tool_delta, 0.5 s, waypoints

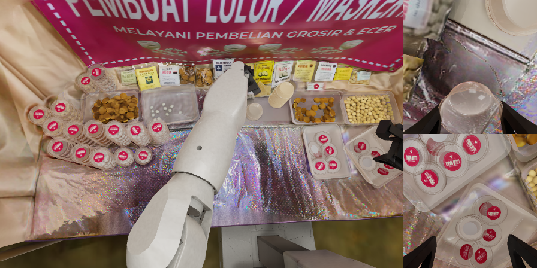R 577 639 143, -9 99 12, 51 -6 86, 74. L 114 724 308, 0 100 1, 43 1 -90, 58. Base. Camera 775, 3 96 28, 100 -3 0

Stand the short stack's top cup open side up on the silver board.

R444499535495477509501 L500496498500500500499 B500500500
